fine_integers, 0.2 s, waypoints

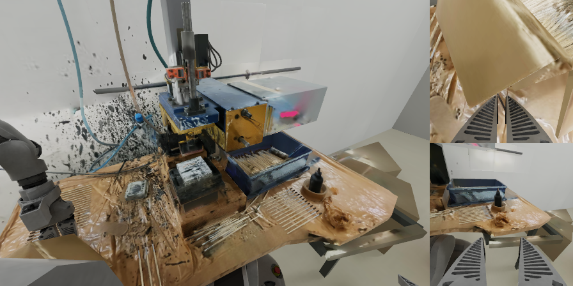R -66 -410 136, 87 2 -49, 8 -99 10, 74. L 23 492 17, -31 -21 -93, -59 81 1, 15. Base. Camera -236 27 588, 85 3 -53, 3 -100 -1
-6638,-41007,13578,26650,1816,15705,7351,2341,49230,1676,8534,-26362,1583,1532,0,0,0

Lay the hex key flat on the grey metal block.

-6633,-41011,13555,26652,1819,15687,7394,2320,49357,1595,8541,-26344,1669,1730,-11,-20,6
